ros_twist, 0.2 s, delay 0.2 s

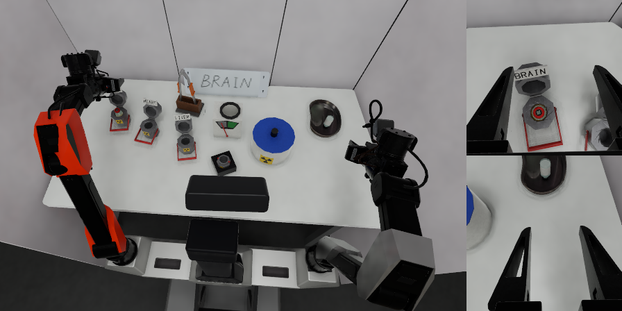R 275 -394 250, 82 -7 -57, -8 -100 0, 41. L 522 415 212, 83 -1 -55, -2 -100 -1, 73. Camera -125 -22 899, 48 0 -88, 3 -100 2

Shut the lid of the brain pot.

right_twist: {linear: {x: 0.000, y: 0.000, z: 0.000}, angular: {x: 0.00, y: 0.00, z: 0.00}}
right_gripper: {position: 0.042}
left_twist: {linear: {x: 0.000, y: -0.007, z: 0.002}, angular: {x: 0.00, y: 0.01, z: -0.01}}
left_gripper: {position: 0.074}
